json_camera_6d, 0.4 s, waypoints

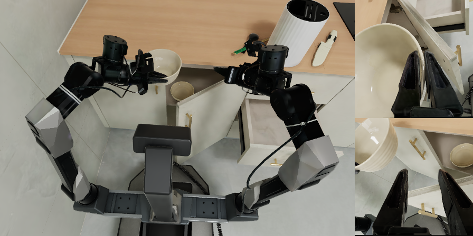R 138 -155 659, -60 -40 69, 78 -9 62, 36. L -45 -128 673, 87 2 50, 8 98 -17, 8. Camera 797, 2 -53 -85
{"right": {"position": [0.138, -0.155, 0.659], "rotation": [0.181, -0.914, -0.364, 0.777, -0.093, 0.622], "gripper": 0.036}, "left": {"position": [-0.045, -0.128, 0.673], "rotation": [0.495, -0.182, -0.850, 0.077, 0.983, -0.166], "gripper": 0.008}}

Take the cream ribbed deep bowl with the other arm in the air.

{"right": {"position": [0.090, -0.169, 0.666], "rotation": [0.059, -0.906, -0.419, 0.755, -0.233, 0.612], "gripper": 0.037}, "left": {"position": [-0.034, -0.103, 0.664], "rotation": [0.494, -0.156, -0.855, 0.002, 0.984, -0.178], "gripper": 0.000}}
